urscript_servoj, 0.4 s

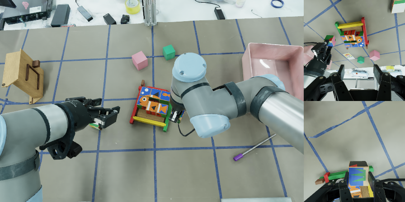R joints 107 -82 115 -124 -90 -226, 428 -98 124, 0 0 -100, -89 45 0, 45. L joints -91 -63 -136 -37 66 198, 394 125 293, 50 -42 -76, 49 86 -15, 65. Camera 177 -20 801, 41 3 -91, -2 -100 -4
servoj([1.8742, -1.4358, 2.0089, -2.1698, -1.5756, -3.9428]) # right
rq_move(124) # right
servoj([-1.5867, -1.1024, -2.3674, -0.6447, 1.1508, 3.4615]) # left
rq_move(66) # left

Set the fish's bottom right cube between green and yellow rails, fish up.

servoj([2.0069, -1.3358, 1.9021, -2.1626, -1.5762, -4.0049]) # right
rq_move(239) # right
